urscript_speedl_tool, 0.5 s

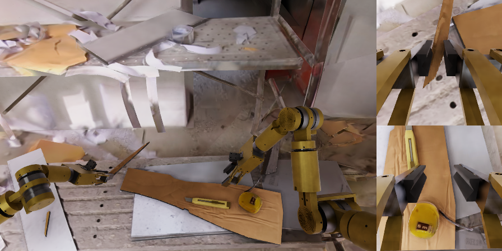R 124 812 560, -35 92 15, 21 -8 97, 41. L -342 857 610, 24 80 55, 89 5 -46, 16. Camera 935, -1 69 72, 100 2 0

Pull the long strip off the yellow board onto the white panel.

speedl(in_tool([-0.001, 0.003, -0.015, 0.00, 0.00, 0.00]), a=5) # right
rq_move(115) # right
speedl(in_tool([-0.132, -0.225, -0.079, 0.61, -0.05, -0.87]), a=5) # left
rq_move(221) # left
